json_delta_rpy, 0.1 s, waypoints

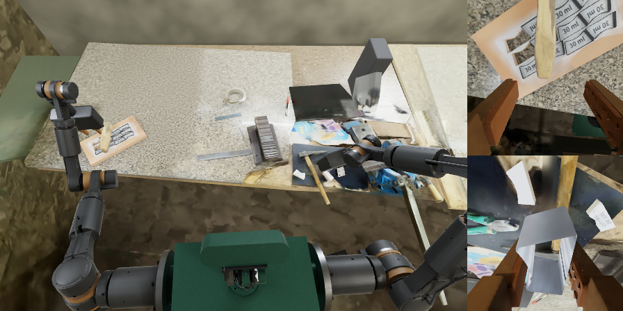R 390 -364 116, 25 6 -97, -26 97 0, 21. L 567 554 152, 12 0 -99, 5 -100 1, 44. Camera -31 24 996, 48 -2 -88, -5 -100 0

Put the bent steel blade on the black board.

{"right": {"position": {"x": -8.7, "y": -57.2, "z": -14.0}, "rotation": {"roll": 0.6, "pitch": -0.1, "yaw": -5.6}, "grip": 0.20}, "left": {"position": {"x": 0.1, "y": -0.4, "z": 0.0}, "rotation": {"roll": 0.2, "pitch": 0.1, "yaw": 0.2}}}
